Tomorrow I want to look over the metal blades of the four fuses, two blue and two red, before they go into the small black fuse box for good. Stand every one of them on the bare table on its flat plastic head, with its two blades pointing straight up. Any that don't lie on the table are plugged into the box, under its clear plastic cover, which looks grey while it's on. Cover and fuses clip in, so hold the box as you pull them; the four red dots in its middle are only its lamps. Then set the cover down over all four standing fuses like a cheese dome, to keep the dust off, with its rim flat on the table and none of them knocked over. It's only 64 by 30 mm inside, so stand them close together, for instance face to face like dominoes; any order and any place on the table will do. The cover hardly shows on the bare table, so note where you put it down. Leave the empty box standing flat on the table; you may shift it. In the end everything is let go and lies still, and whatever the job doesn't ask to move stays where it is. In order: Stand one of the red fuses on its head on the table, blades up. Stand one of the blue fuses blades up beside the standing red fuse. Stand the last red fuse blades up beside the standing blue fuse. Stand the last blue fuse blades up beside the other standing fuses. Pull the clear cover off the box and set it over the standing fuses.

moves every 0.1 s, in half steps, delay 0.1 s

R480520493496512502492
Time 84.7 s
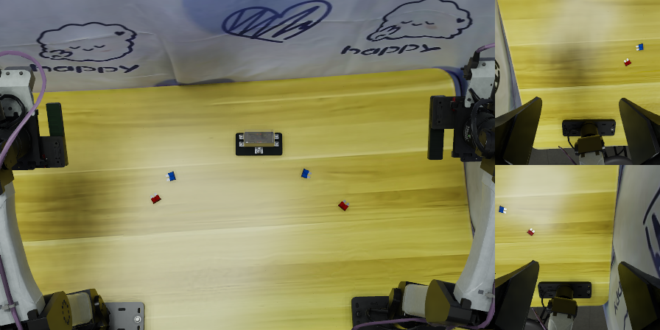C575 R592757331498589546600500503087 L414760326501588548600497503087

R459542485490524501492
R461536485492524501495
R467536488498528500492
R475540490502534500492
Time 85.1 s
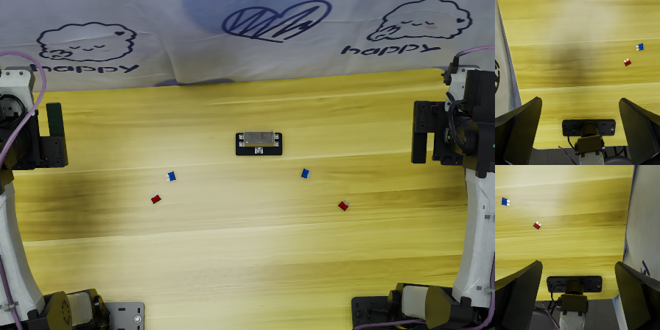C575 R585765329500593538600502497077 L414760326501588548600497503087

R467556486500534500495
R474536496504528498500
R476538500504530498492
R474544500506532498492
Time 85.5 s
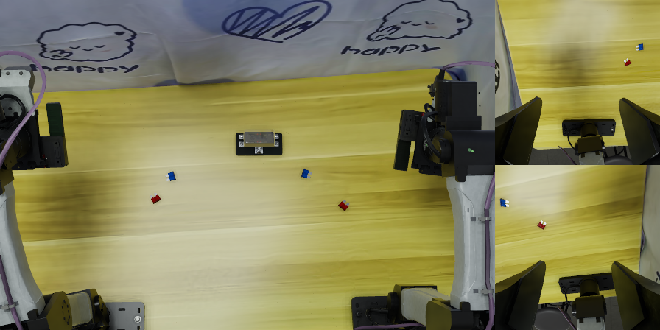C575 R580775327504594533599501486070 L414760326501587548600497503087

R466560492502534500494
R476538494504528500500
R478538501504528500492
R476544500504530500492
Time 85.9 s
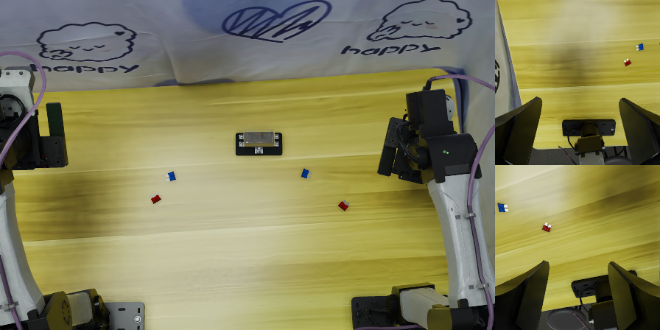C575 R575785325507595529597501475062 L414760326501588548600497503087

R466562492500530500495
R476544494502526500500
R476544498504526500493
R476552500504528502493
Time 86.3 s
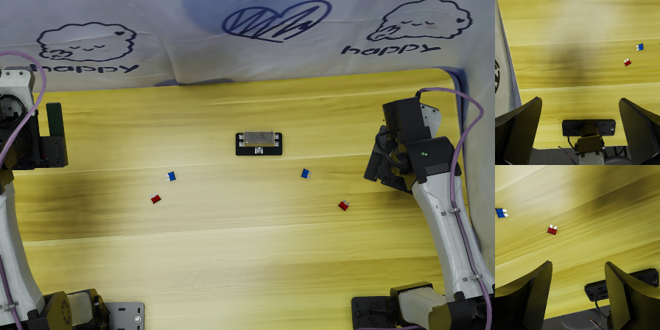C575 R570794323509596525594500465055 L414760326501588548600497503087

R468570494500528502500
R476550496500524500500
R474550500500526500492
R472558500500528502492
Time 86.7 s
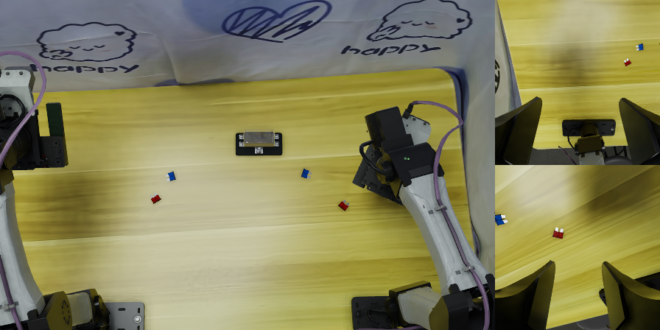C575 R565803322509597522590501456048 L414760326501588548600497503087

R468572492496528502495
R476558494496524500500
R476546500498524500492
R478538501500522500492
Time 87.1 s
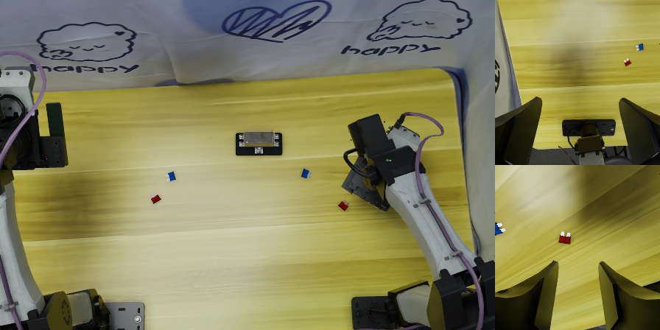C575 R561813320510598518585501447041 L414760326501587548600497503087

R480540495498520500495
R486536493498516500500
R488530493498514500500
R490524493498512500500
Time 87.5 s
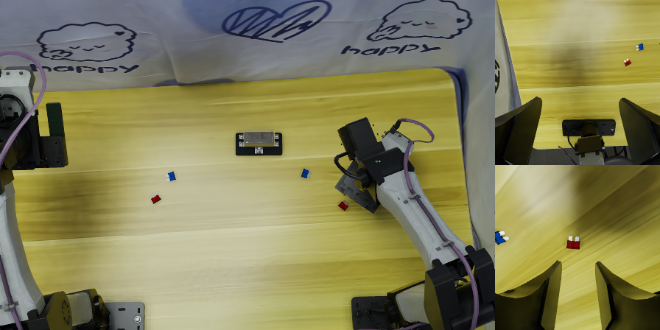C575 R558818320510598517581502441036 L414760326501587548600497503087

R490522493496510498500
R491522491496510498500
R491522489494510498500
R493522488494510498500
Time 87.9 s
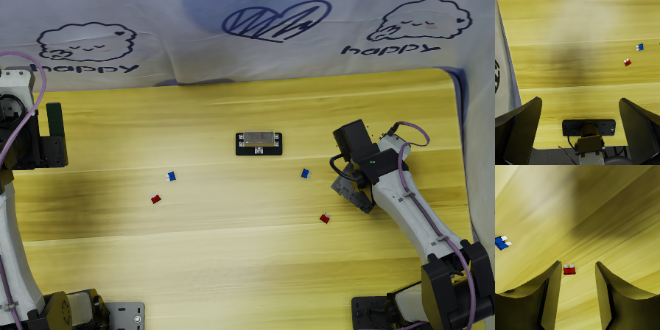C575 R556821320510598517579503439036 L414760326501587548600497503087

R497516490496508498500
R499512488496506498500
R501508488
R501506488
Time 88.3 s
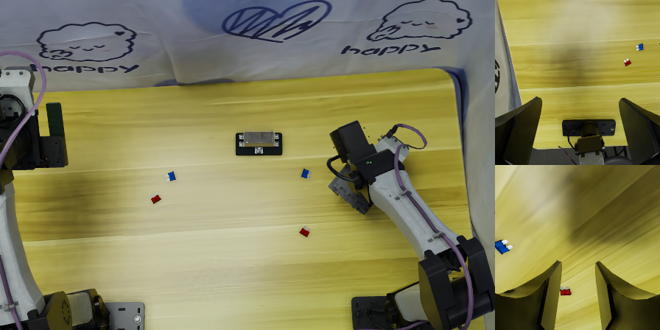C575 R555822320510598517577503436036 L414760326501587548600497503087

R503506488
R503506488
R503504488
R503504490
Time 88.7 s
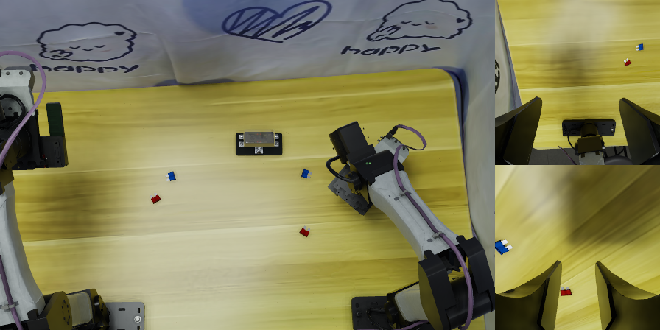C575 R555823320510598516577503436036 L414760326501587548600497503087

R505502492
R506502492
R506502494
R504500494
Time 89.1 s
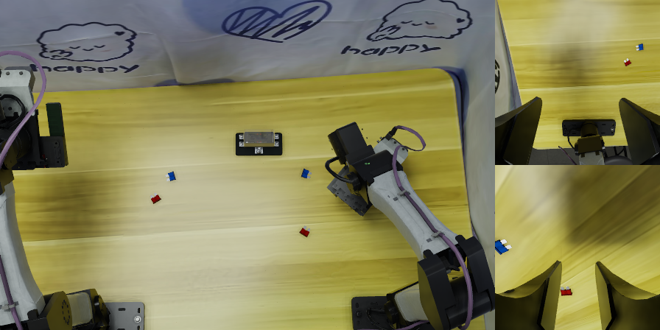C575 R555823320510598516577502436036 L414760326501587548600497503087

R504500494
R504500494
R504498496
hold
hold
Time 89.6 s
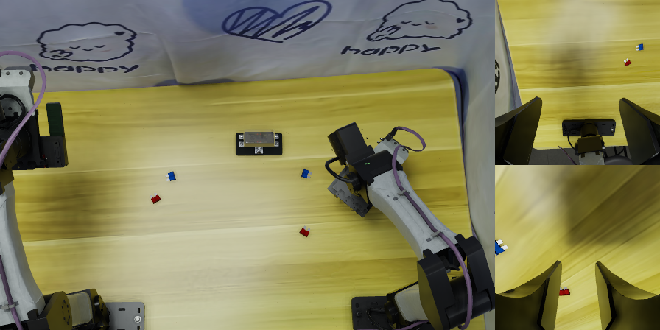C575 R555823319511598515577501436036 L414760326501587548600497503087

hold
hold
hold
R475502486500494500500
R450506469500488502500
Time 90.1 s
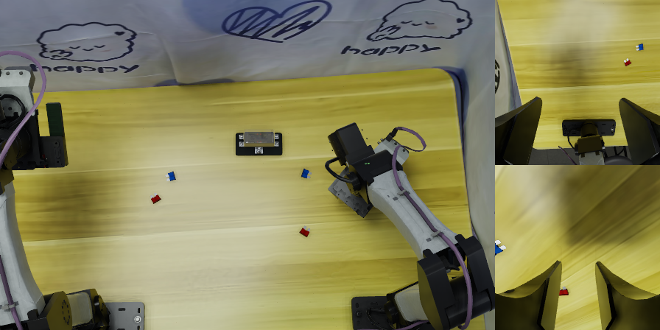C575 R555823318511598514577501436036 L414760326501587548600497503087

R448508467500488502500
R446510463500492502500
R450510467502494502500
R446510466502494502500
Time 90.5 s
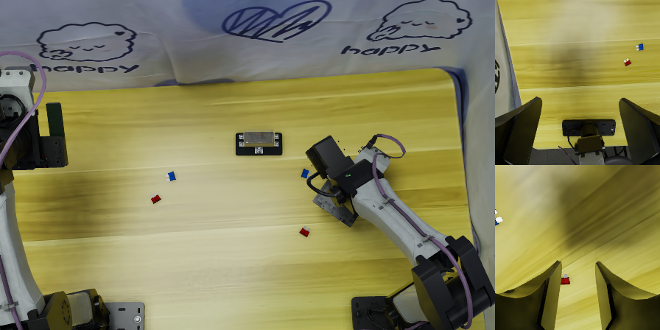C575 R545824312510598515583500444036 L414760326501587548600497503087

R465510480
R473506486502500502500
R475504490
R471504488502498500500
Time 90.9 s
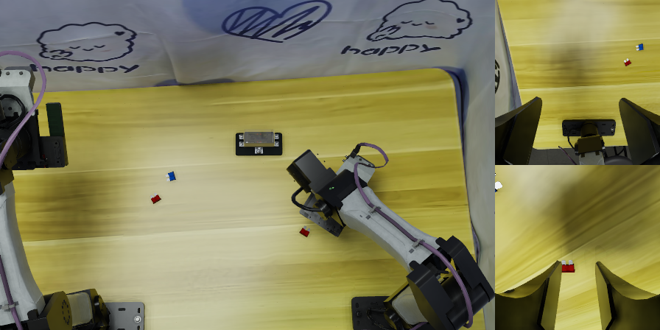C575 R540825308509598516584501446036 L414760326501587548600497503087

R473504488
R476502492500500502500
R478498497502500502500
R478496499
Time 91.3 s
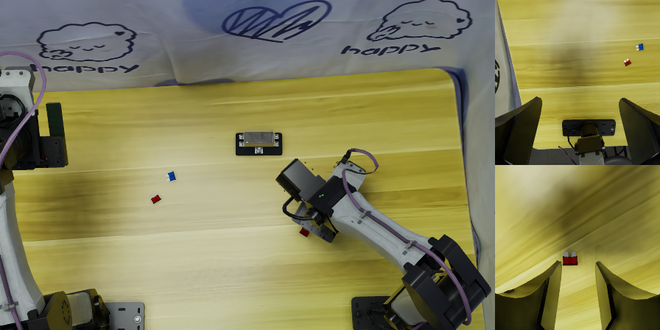C575 R537826305510598515585500448036 L414760326501588548600497503087

R476494496502498502500
R478494499
R482492505
R486492507
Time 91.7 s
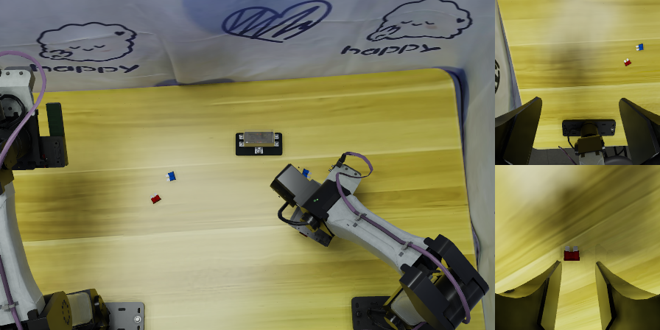C575 R536826303510598515586499449036 L414760326501588548600497503087

R487492509
R489492509
R490492507
R490492507
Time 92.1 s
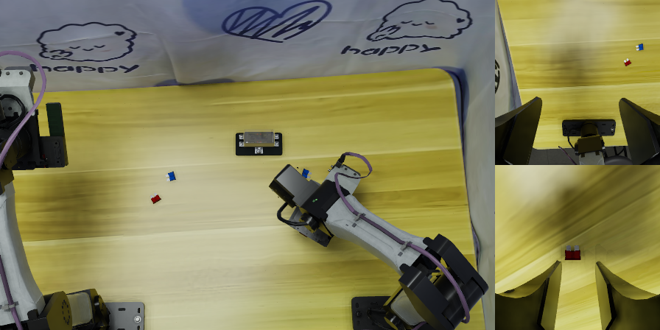C575 R535826304510598515586500449036 L414760326501588548600497503087

R492494507
R494496504
hold
hold
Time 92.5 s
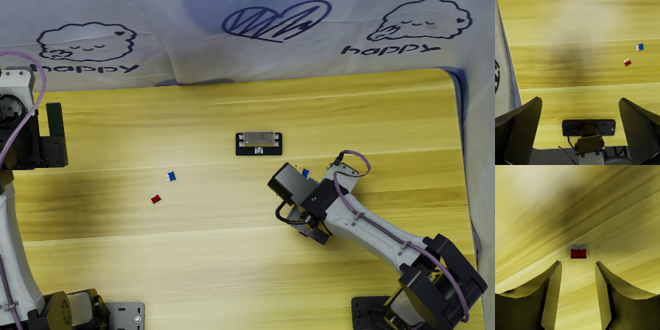C575 R534825305509598516586501449036 L414760326501588548600497503087

hold
R500504500490500507500
R500508500477498515500
R498512498467498520500
R496512498462496526500
R490510493460494530500
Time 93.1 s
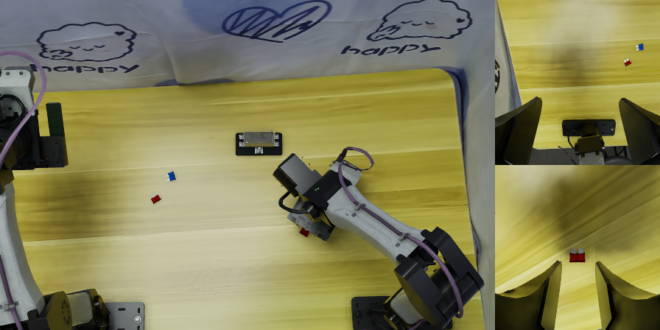C575 R535827306505600505584498446036 L414760326501588548600497503087

R487508489460492532500
R485506489458492533500
R487504485458492533500
R489498485468494528500
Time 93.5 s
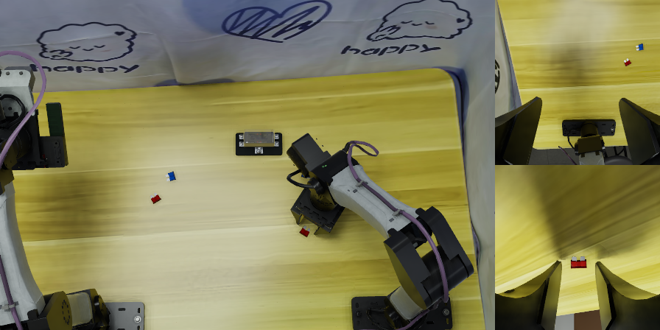C575 R535830307494599487585498447036 L414760326501588548600497503087

R489494483479494521500
R489490483487494515500
R491490487491496513500
R495492488491498511500
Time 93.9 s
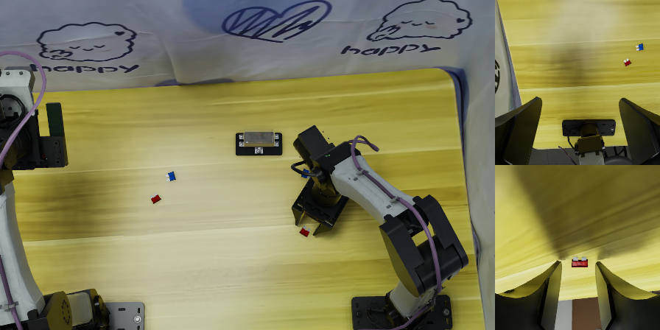C575 R535830306490598481586499448036 L414760326501588548600497503087

R495494488491498509500
R499500490494500508500
R500506494
R502512494
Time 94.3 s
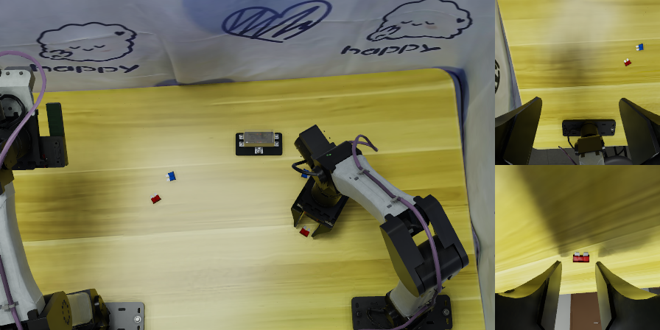C575 R534829305486597478586501449036 L414760326501588548600497503087

R502516494
R502520496
R502524496
R502522498
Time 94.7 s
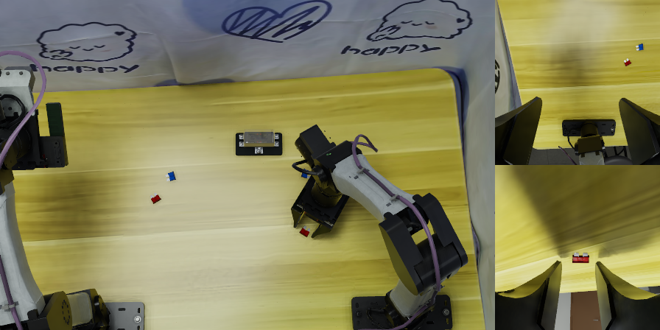C575 R534830305486596477586500449036 L414760326501588548600497503087

R500518500
R498514504
R498512504
R500512502
R500512502
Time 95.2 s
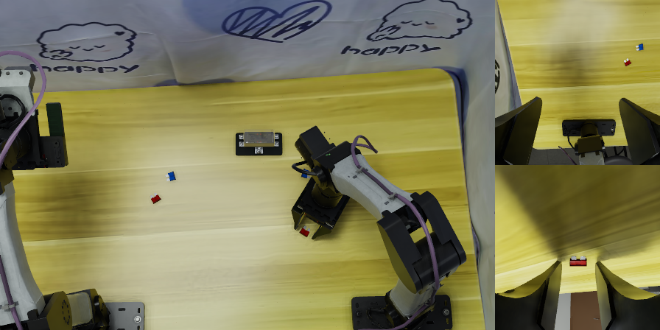C575 R534831304486596476586500449036 L414760326501588548600497503087

R498510502
R498506506
R498506506
R500506506
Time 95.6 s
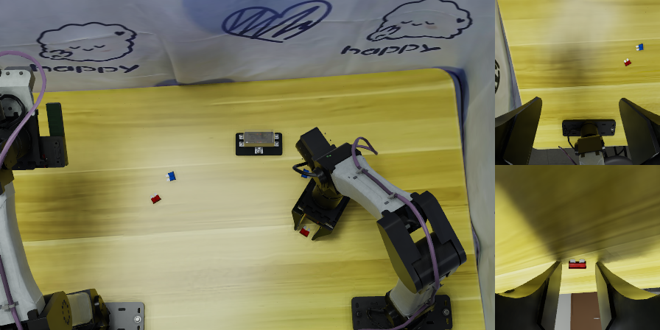C575 R534832304485596476586500448036 L414760326501588548600497503087

R500506504
R500506504
R498506506
R500506504
R498504506
R500502506
R500502506504498498463
R498502504504498498463
R498502506504500498482
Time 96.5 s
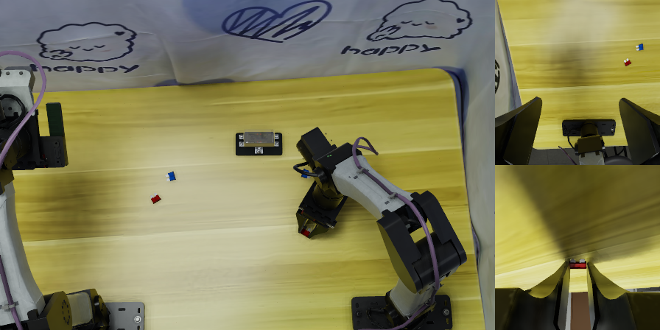C575 R534832304485596476586500449018 L414760326501588548600497503087

R500502506504500498483
R499502508504500498483
R500480506
R500458506
R499436508508500497490
R500416506512500495490
R502422500519496487490
R507440490523492479490
